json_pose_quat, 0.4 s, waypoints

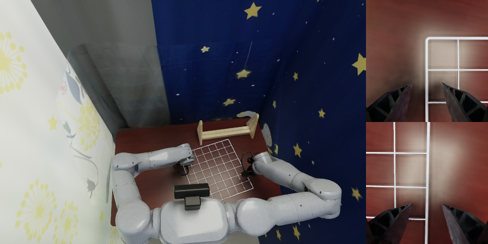R 290 -376 34, 12 3 -99, 26 -97 0, 38. L 391 12 35, 22 5 -97, 26 -97 0, 39. Camera -111 34 1286, 54 -3 -84, -7 -100 -1
{"right": {"position": [0.290, -0.376, 0.034], "rotation": [0.009, -0.990, -0.130, -0.060], "gripper": 0.038}, "left": {"position": [0.391, 0.012, 0.035], "rotation": [0.013, -0.985, -0.130, -0.113], "gripper": 0.039}}

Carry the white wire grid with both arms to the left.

{"right": {"position": [0.288, -0.376, 0.016], "gripper": 0.028}, "left": {"position": [0.388, 0.011, 0.014], "gripper": 0.028}}
